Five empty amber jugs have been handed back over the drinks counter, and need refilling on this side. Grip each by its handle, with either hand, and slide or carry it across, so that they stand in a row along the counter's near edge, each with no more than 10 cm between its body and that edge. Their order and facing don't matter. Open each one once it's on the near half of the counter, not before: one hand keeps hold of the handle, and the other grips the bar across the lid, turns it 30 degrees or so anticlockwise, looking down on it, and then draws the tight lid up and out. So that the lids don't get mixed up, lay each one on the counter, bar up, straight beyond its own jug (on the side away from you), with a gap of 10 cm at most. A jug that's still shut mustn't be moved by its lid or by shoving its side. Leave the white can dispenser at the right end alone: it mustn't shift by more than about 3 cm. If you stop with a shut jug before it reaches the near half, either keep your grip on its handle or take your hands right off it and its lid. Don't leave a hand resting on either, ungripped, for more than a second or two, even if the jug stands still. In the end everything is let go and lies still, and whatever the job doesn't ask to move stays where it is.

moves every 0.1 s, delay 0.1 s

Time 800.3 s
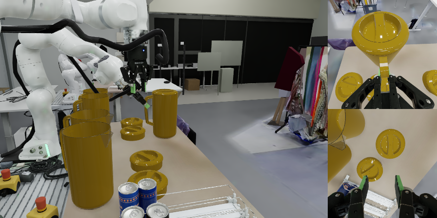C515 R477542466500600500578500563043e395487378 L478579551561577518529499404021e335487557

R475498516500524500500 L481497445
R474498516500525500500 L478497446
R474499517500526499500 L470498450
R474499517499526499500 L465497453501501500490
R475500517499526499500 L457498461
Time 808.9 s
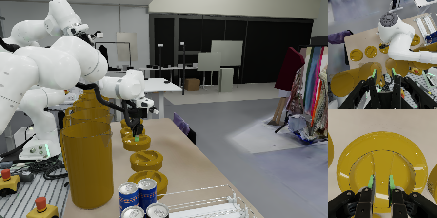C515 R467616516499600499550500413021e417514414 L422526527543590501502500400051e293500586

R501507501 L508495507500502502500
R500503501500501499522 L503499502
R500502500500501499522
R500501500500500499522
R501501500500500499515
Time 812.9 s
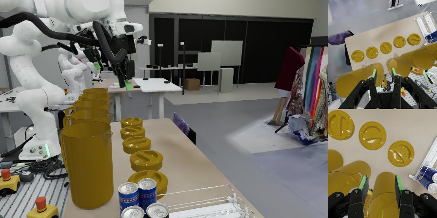C515 R470535447513599511560500420043e375485358 L424525529541591500500500400051e295498585

hold
hold
hold
hold
hold
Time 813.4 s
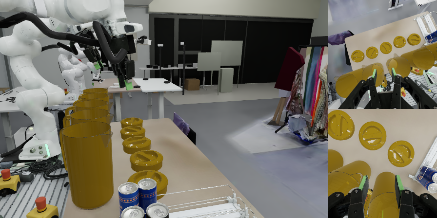C515 R470535447513599511560500420043e375485358 L424525529541591500500500400051e295498585

hold
hold
hold
hold
hold
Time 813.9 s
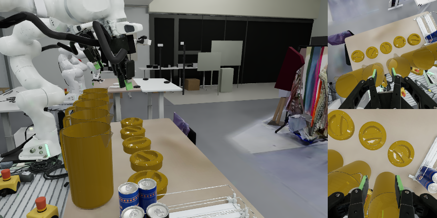C515 R470535447513599511560500420043e375485358 L424525529541591500500500400051e295498585

done
